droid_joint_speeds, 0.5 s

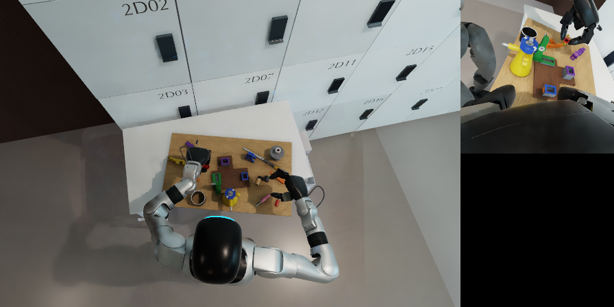R joints 9 -72 7 -17 21 -4 0, 265 -169 170, 3 83 -55, 92 19 34, 47, tips -29 56 137, -30 112 129, -55 42 57. L joints -43 38 -50 -2 35 45 -29, 345 95 91, -13 -31 -94, 96 -27 -5, 16, tips 25 69 127, 29 93 125, 56 43 50. Camera -14 -21 1181, 36 2 -93, 8 -100 1

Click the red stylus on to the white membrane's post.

[-0.42, 0.31, 0.34, -0.02, -0.39, -0.02, -0.04, 0.65, 0.001, 0.010, -0.001, 0.002, -0.008, -0.001, 0.000, 0.000, 0.000, 0.18, 0.20, 0.38, -0.33, -0.38, -0.22, -0.12, 1.00, 0.000, 0.000, 0.000, 0.000, 0.000, 0.000, 0.000, 0.000, 0.000]
